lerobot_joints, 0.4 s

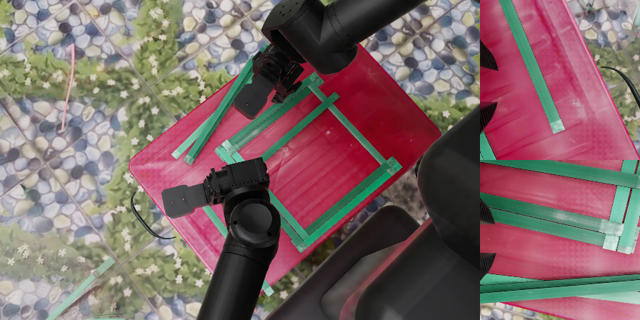R joints -70 -22 117 -77 -26 39 30, 429 -124 51, 6 5 -100, 98 17 7, 28. L joints -21 28 -68 -98 121 -33 78, 308 94 60, 4 2 -100, 87 -49 2, 31. Camera 158 220 1230, 17 -16 -97, -68 -73 0
{"right_j1.pos": -70.0, "right_j2.pos": -21.9, "right_j3.pos": 117.4, "right_j4.pos": -76.8, "right_j5.pos": -26.5, "right_j6.pos": 38.9, "right_j7.pos": 30.2, "right_grip.pos": 30, "left_j1.pos": -21.5, "left_j2.pos": 28.2, "left_j3.pos": -67.8, "left_j4.pos": -97.9, "left_j5.pos": 120.6, "left_j6.pos": -32.9, "left_j7.pos": 77.7, "left_grip.pos": 33}

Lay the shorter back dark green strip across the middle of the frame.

{"right_j1.pos": -69.5, "right_j2.pos": -14.8, "right_j3.pos": 118.3, "right_j4.pos": -64.0, "right_j5.pos": -23.5, "right_j6.pos": 32.3, "right_j7.pos": 34.4, "right_grip.pos": 30, "left_j1.pos": -21.7, "left_j2.pos": 35.5, "left_j3.pos": -70.1, "left_j4.pos": -103.4, "left_j5.pos": 120.9, "left_j6.pos": -24.9, "left_j7.pos": 75.9, "left_grip.pos": 34}
